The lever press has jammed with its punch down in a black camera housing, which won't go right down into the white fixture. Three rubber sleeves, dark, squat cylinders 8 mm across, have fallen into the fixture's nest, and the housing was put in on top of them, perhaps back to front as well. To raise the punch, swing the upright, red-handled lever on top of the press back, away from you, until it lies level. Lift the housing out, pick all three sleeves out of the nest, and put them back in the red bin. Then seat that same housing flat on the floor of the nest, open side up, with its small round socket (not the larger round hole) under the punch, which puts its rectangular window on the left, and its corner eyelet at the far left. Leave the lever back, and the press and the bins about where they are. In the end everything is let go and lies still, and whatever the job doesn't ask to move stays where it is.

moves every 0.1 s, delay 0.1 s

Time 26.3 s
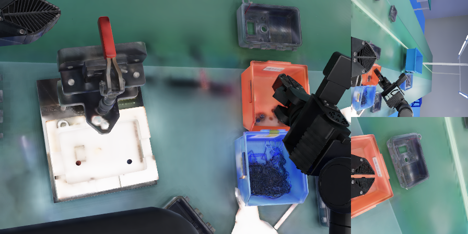C570 R618702312521576561595500468006e598637193 L503623300594521528528500404000e399637218

R498517497
R498517497
R498517497
R498511497500500500514
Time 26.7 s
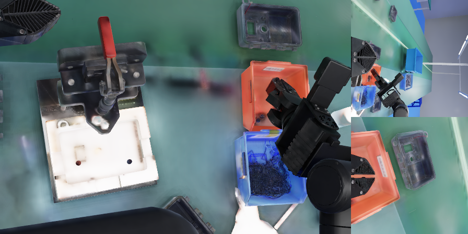C570 R618707311521576561595500468006e597638193 L503623300594521528528500404000e399637218

R499505498500500500511
R499497499499500500508
R499491499
R500484501500502498500
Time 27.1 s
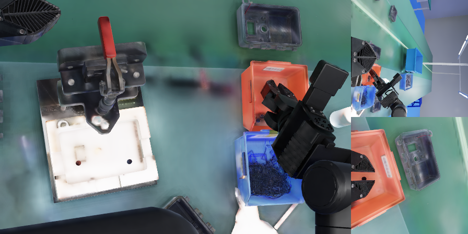C570 R617709310521577560595500468015e596638193 L503623300594521528528500404000e399637218

R501483502500504496500
R498485502499504496500
R498485502499504495500
R498484503499504495500
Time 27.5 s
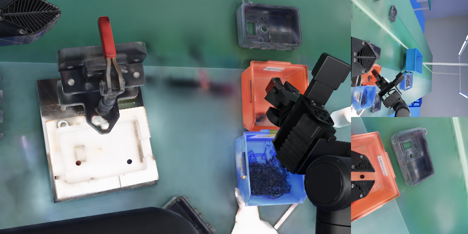C570 R618702310530577557592492462015e594640194 L503623300594521528528500404000e399637218

R497485503499504495500
R497485503500505495500
R496485502500504496500
R496491502
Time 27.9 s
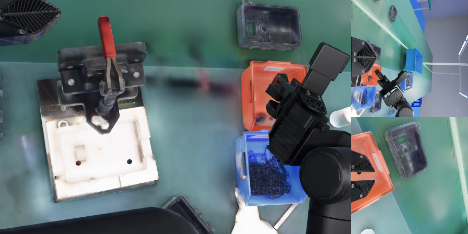C570 R618697310539575553589484456015e591643197 L503623300594521528528500404000e399637218

R498496503
hold
hold
R493499501499499500500e500500502
R473497504499495500500e504499502
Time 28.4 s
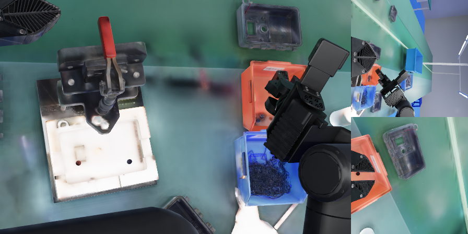C570 R617696311540575553589484456015e591643198 L503623300594521528528500404000e399637218

R445494507500488500500e509496502
R421494501499483501500e514493501
R405498485497480502500e517490500
R398502467494478503500e519488500
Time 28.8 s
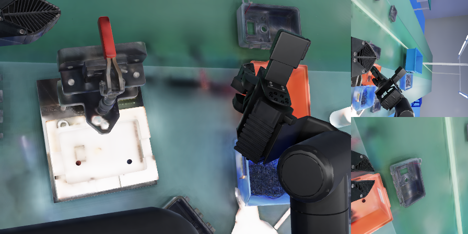C570 R589693312528576559596485475015e595641199 L503623300594521528528500404000e399637218

R399506447491478504500e519488500
R409507433489479504500e518487500
R424506424487481504500e517487500
R442504426487484504500e515488500
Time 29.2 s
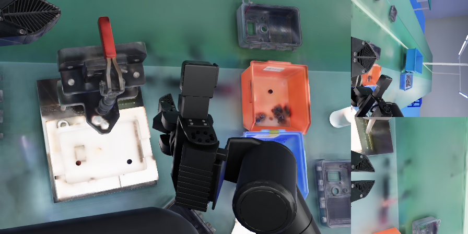C570 R555694293509584553599489501015e601637199 L503623300594521528528500404000e399637218

R460502438489488503500e512490500
R478501459493492501500e507494500
R491500482497496500500e503497500
R498500495
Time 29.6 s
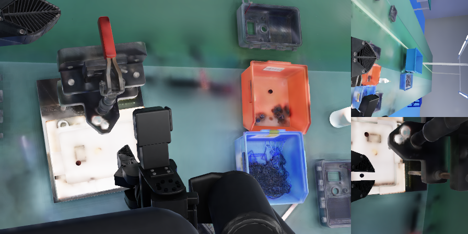C570 R540695272499590543598494517015e605634199 L503623300594521528528500404000e399637218

hold
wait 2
R499505499
R498510499
R499513498
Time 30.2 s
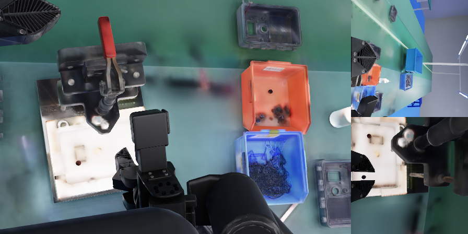C570 R540696272498590543598493517016e605634199 L503623300594521528528500404000e399637218

R498513497
R498513496
R498514496
R500515497
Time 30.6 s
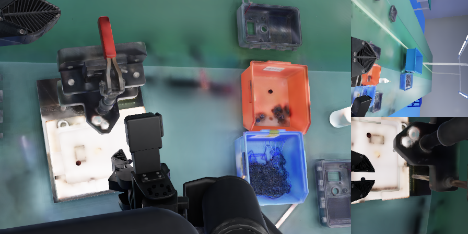C570 R539701272498590543598493517016e604634198 L503623300594521528528500404000e399637218

R502515498e496501493
R502512498e496502494
R502508498
R501505499
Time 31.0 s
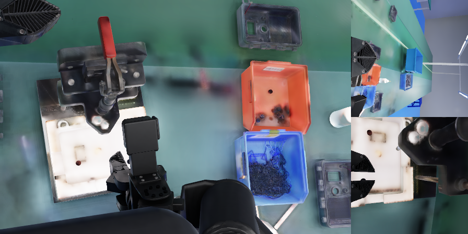C570 R539705272498590543598494517016e603635197 L503623300594521528528500404000e399637218

R501503499
R500502499
R501502499
R501502499
R501502499
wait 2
R500501499500501500484
